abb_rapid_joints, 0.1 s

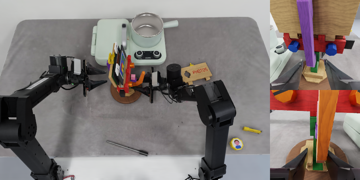R joints 15 122 59 37 -70 -28, 386 -20 61, 6 98 -20, 100 -6 2, 29. L joints -3 108 63 -4 78 48, 386 114 141, 11 -98 -17, -99 -11 1, 36. Camera -12 -12 873, 42 -1 -91, -1 -100 0
T_ROB_R: MoveAbsJ [15.3,122.3,58.6,36.8,-69.9,-28.4], vmax, fine, tool0;
T_ROB_R: g_MoveTo 28.9;
T_ROB_L: MoveAbsJ [-2.6,108.4,63.4,-3.7,77.7,48.3], vmax, fine, tool0;
T_ROB_L: g_MoveTo 35.9;

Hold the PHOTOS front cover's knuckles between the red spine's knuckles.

T_ROB_R: MoveAbsJ [15.4,122.3,58.7,37.0,-67.7,-28.4], vmax, fine, tool0;
T_ROB_R: g_MoveTo 28.8;
T_ROB_L: g_MoveTo 36.5;
